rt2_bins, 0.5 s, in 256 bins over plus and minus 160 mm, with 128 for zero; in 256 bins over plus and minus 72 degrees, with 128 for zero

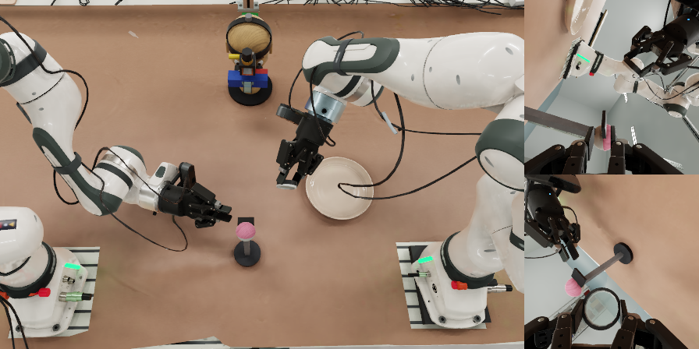R 178 -93 199, -72 44 -53, 8 -71 -70, 50. L 110 61 161, -34 -92 18, 48 0 88, 25. Camera -202 -9 1072, 42 -2 -91, -3 -100 1

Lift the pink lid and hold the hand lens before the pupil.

0 110 162 136 144 143 134 228 128 128 128 128 128 128 185
